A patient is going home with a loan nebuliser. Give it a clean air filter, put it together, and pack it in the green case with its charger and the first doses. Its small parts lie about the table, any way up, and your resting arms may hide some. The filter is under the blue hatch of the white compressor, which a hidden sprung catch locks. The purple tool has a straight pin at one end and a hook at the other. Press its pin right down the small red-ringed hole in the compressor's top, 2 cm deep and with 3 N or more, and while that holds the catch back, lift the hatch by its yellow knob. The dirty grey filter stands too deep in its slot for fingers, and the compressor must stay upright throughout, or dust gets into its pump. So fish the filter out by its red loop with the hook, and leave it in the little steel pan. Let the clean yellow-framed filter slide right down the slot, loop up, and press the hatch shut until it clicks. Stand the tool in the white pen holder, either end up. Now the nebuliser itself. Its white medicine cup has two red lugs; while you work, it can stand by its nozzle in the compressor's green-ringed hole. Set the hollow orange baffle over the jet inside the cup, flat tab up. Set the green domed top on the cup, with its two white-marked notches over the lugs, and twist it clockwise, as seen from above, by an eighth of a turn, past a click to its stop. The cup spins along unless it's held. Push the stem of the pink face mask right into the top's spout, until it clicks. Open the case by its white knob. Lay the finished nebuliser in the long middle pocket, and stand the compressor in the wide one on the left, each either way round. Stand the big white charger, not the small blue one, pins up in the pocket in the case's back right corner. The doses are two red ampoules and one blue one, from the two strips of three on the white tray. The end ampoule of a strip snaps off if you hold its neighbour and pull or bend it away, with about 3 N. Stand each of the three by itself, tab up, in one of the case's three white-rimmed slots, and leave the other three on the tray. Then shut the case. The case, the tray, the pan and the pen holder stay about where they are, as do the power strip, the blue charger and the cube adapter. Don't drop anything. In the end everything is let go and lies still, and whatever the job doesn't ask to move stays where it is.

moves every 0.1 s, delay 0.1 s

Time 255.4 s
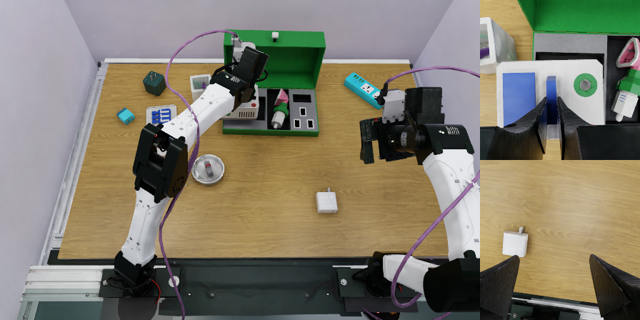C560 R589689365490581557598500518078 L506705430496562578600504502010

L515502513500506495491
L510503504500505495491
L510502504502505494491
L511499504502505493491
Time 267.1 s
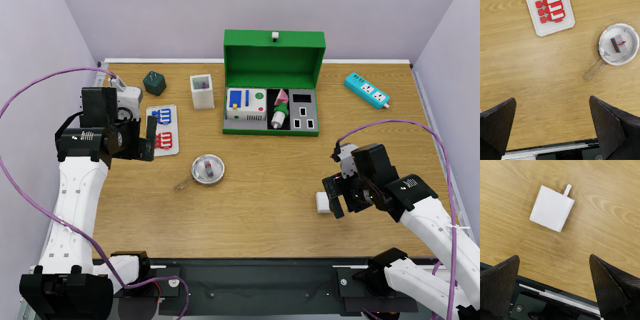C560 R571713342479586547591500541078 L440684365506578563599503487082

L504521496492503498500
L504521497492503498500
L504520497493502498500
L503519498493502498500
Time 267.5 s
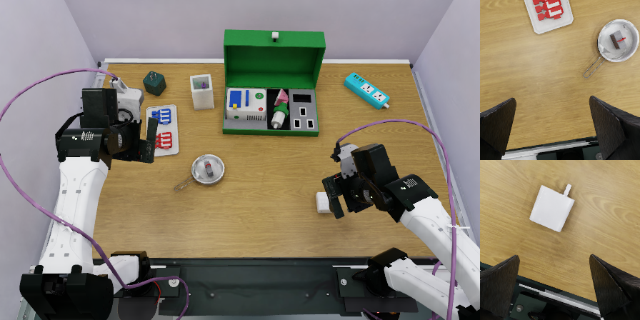C560 R571713342479586547591500541078 L441686364508579561599502485082

L502514499495501499500
L501507500
hold
hold
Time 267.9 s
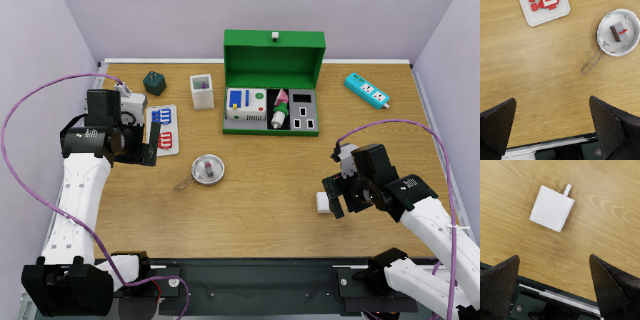C560 R571713342479586547591500541078 L442690364509582557599500484082

hold
R499502504493502498500
R498504509487505497500
R496507519475511495500
R494506527465516494500
R493505531459521493500
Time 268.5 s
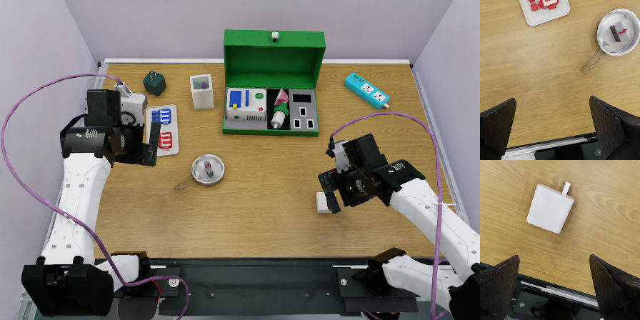C560 R571716347488595529594501534078 L442690364509582557599500484082

R492505528455523492500
R493502518457523492500
R495499511458523492500
R498495498465519493500
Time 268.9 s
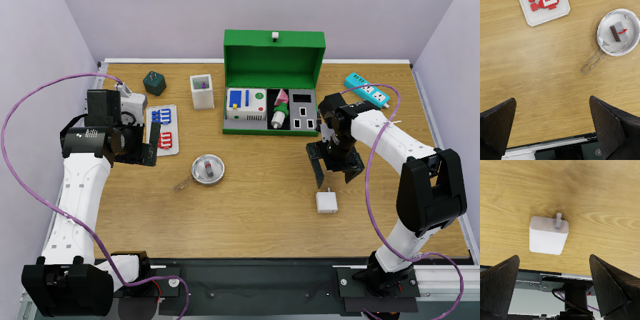C560 R567722362499600492599502513078 L442690364509582557599500484082

R500491491470516494500
R501487485479510496500
R501485485486507498500
R502486486490505499500
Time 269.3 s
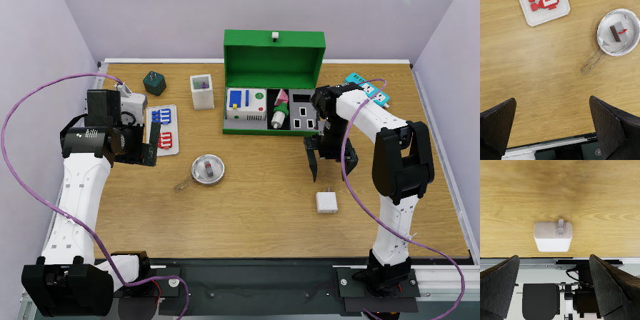C560 R567723363502596473600499503078 L442690364509582557599500484082

R502488488492504500500
R501489491494503500500
R501490493494503501500
R501491494495502500500
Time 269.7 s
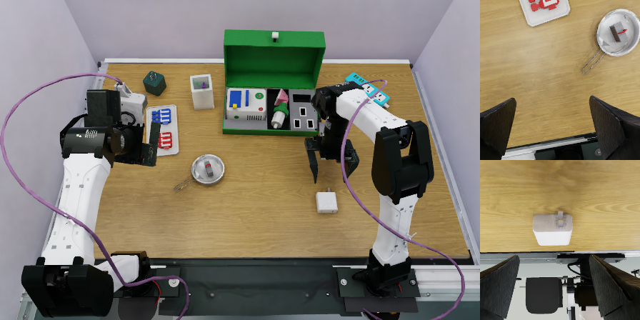C560 R567721362501595470600499501078 L442690364509582557599500484082

R501494494496502500500
R501497494497501500500
R500500496
R500501498
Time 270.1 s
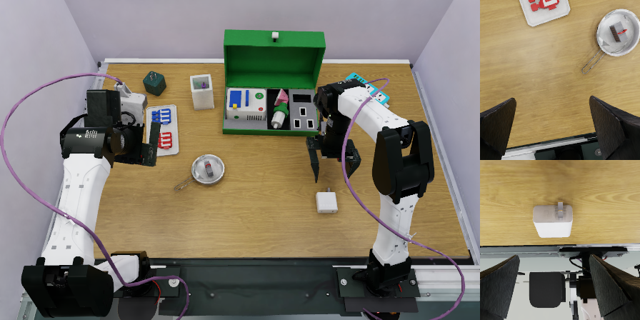C560 R567719360500595467600500499078 L442690364509582557599500484082

hold
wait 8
R500502499500499499500
R499502498500497500500
R499501498
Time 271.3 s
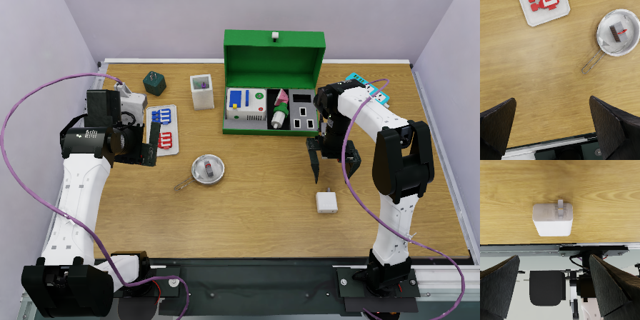C560 R567719360500594467600500499078 L442690364509582557599500484082

hold
hold
hold
hold
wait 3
